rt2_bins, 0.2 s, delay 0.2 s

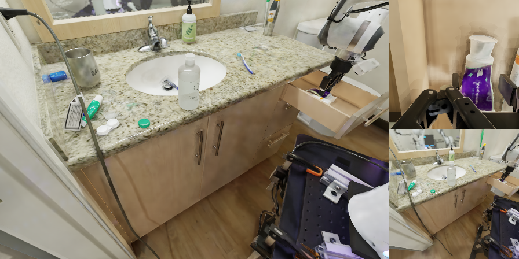R 111 -645 -116, 0 0 -100, 49 87 0, 55. Camera 303 325 366, 32 -63 -71, -88 -48 3

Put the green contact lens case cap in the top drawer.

0 131 132 163 128 129 115 98
